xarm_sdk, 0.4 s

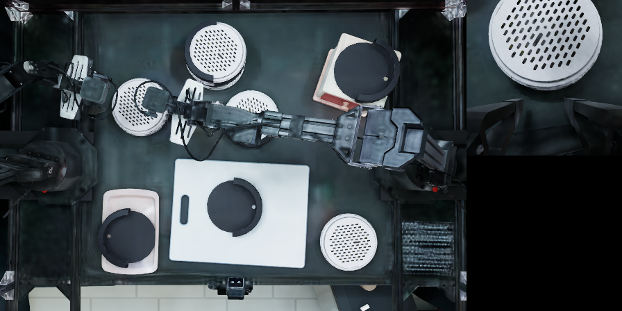R 141 163 51, 17 58 -80, -96 28 0, 5. L 180 344 35, -9 -39 -91, -97 23 -1, 49. Camera 2 -5 867, 3 1 -100, 0 -100 -1
right.set_servo_cartesian([141.1, 163.3, 51.5, -179.7, 36.9, -106.1])
right.set_gripper_position(74)
left.set_servo_cartesian([180.5, 344.3, 34.9, -179.6, -23.8, -103.3])
left.set_gripper_position(685)

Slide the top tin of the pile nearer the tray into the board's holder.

right.set_servo_cartesian([140.9, 157.7, 29.3, -179.6, 34.9, -106.7])
right.set_gripper_position(54)
left.set_servo_cartesian([178.3, 342.6, 33.1, -179.8, -23.9, -103.3])
left.set_gripper_position(692)
